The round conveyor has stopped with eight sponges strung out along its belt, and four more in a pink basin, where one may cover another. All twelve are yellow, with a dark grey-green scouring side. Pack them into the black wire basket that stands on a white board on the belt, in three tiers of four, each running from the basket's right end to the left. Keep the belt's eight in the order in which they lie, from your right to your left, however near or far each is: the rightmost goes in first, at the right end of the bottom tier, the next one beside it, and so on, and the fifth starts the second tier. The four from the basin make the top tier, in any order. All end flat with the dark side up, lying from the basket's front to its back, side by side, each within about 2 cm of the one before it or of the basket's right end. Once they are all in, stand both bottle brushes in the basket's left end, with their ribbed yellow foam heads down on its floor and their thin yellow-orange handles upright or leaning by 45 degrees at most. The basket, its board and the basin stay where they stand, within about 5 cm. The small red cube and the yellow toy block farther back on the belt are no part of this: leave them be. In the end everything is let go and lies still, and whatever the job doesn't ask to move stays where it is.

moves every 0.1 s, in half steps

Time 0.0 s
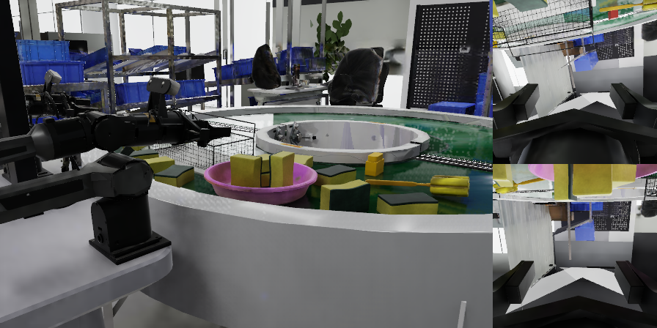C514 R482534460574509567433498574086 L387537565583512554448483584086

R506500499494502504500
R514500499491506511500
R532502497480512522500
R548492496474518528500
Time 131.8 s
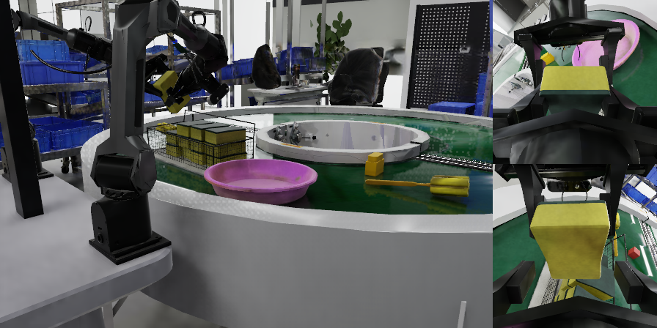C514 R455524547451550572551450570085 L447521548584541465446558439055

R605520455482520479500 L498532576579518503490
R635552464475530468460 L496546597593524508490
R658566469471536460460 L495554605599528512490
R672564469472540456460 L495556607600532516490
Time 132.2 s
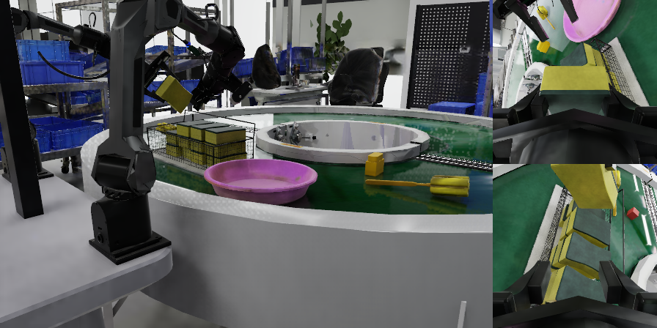C514 R475530540469565569552450569045 L446527561578558476437576483055

R682562469472542454476 L493556609600536518490
R684564464472542456489 L493552611600540520490
R685560460474542454500 L494548615600542522490
R687552454476540454500 L496540613594542522490
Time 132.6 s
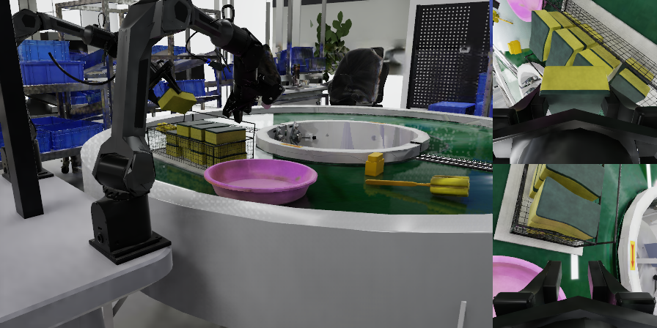C514 R501540533498579561556450566029 L444535576566575490433564537055

R688544450478538452500 L496532613590540522490
R690536446480536450500 L498522591570530516490
R690530444479534448500 L500516572553520510490
R688524442481530445500 L504506552534508503490
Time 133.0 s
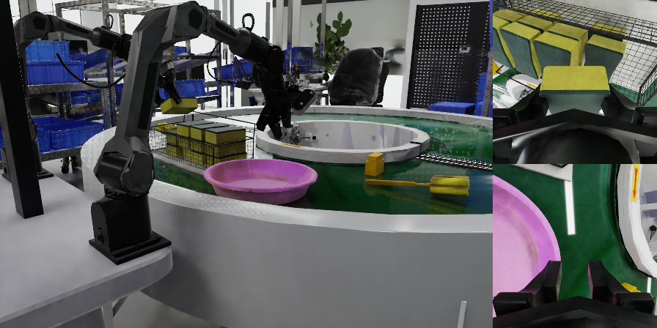C514 R528548523524585547558448562029 L443540586557582502438541567055

R686518440481526443500 L505498540522502498490
R683512438481522441500 L507492532516498495490
R681506438483518441500 L507490530516496495490
R677504439483512441500 L506488528514496495490
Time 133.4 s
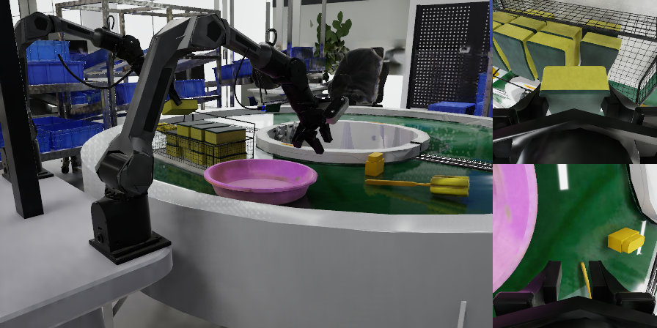C514 R550554513545583533557445561029 L443541587556583503439539569055

R673502439483508443500 L506488528514496495490
R668502442483502443500 L504490524510496495490
R664502444483498445500 L503494516508496495490
R650502449486492449500 L501496510
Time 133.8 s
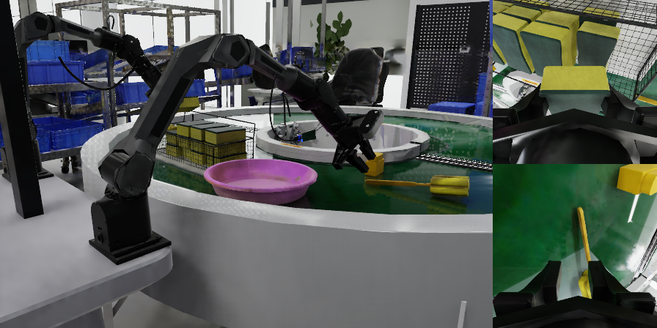C514 R577564498565574518551441562029 L444540590558581508439537570055

R639502456486488451500 L500498504
R606492475488486459500
R580480493491484467500
R547464514496482474500
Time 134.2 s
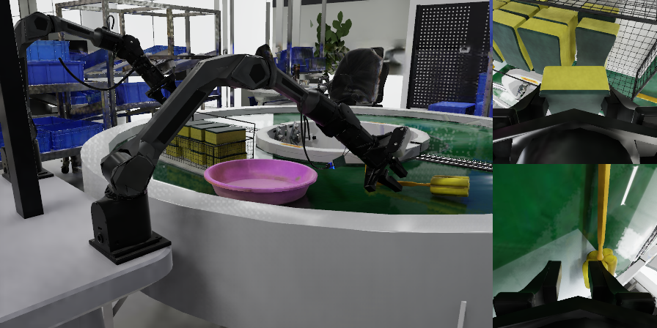C514 R592571490573567513545439565029 L444540591558581509439537570055

R528452524498482478500
R518448525498482480500
R516448525496482480500
R516448523496484480500
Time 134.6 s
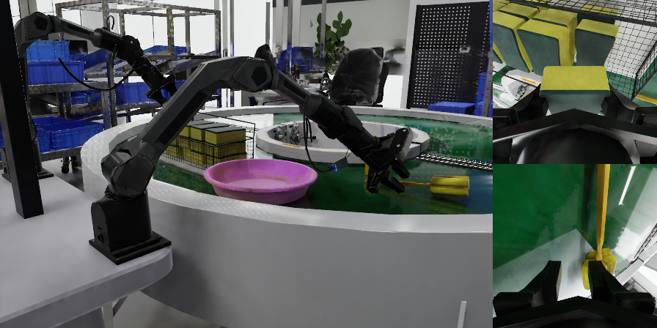C514 R593571490574566514544438565029 L443540591558581509438536570055

R516448523496484480500
R514454519497486484500
R507464513499490488500
R505476508499494492500
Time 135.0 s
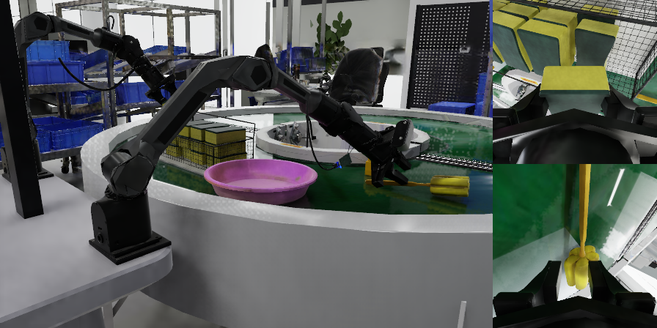C514 R595566493577561518535436568029 L443540591558581509438536570056

R502486504
hold
hold
hold
L500518500
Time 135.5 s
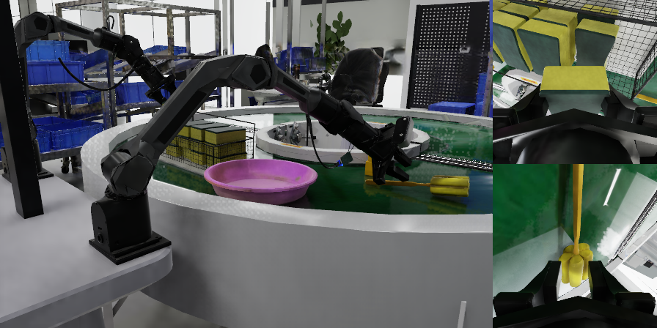C514 R596565493578560519534435568029 L443540591558581509439536570056

L500536500
L502560500
L504578500502500498490
R515506507 L506572499500500498505
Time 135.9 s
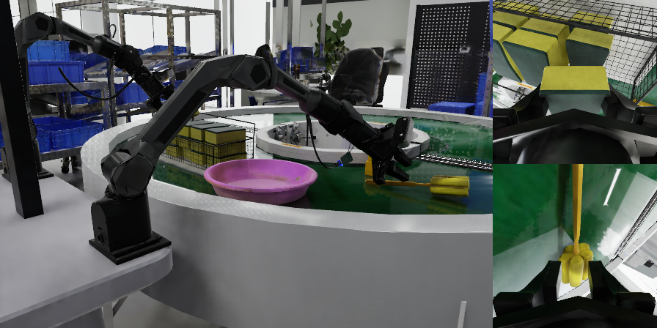C514 R596565493578560519534435568029 L443547591558580510439535571056

R531510513502500498500 L504556498
R558522521502500496500 L506530498
R574540522502500496500 L506516496
R565544515 L504510496
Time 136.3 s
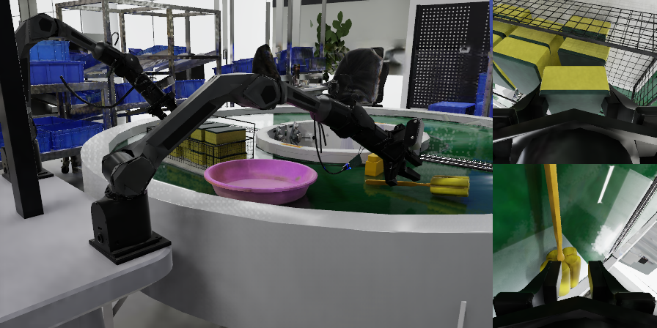C514 R605567497580557521531432567029 L443552591559580511439535571056

R549538508 L502510496
R526520504 L501510494496500502517
R512502505 L501510494496500502517
R506492503 L502508496496500502511
